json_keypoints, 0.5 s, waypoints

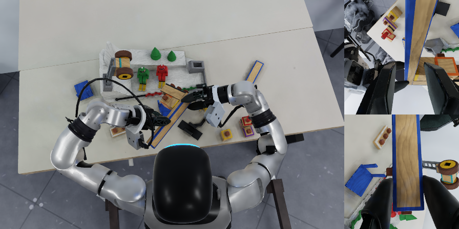R 268 -20 184, -3 89 -45, 30 44 85, 31. L 219 50 197, 11 -72 -69, 58 61 -54, 30. Camera -32 36 1013, 31 -1 -95, -4 -100 0
{"right": {"points": [271.9, -127.2, 238.9, 260.7, -31.6, 162.7, 276.0, -9.1, 205.8]}, "left": {"points": [205.3, 135.8, 279.8, 233.3, 65.2, 183.6, 204.4, 34.5, 210.9]}}

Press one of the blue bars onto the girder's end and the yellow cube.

{"right": {"points": [271.9, -127.0, 239.0, 262.6, -28.5, 168.4, 274.0, -11.8, 200.4]}, "left": {"points": [208.7, 114.1, 258.2, 237.5, 44.4, 161.5, 209.1, 13.3, 188.4]}}
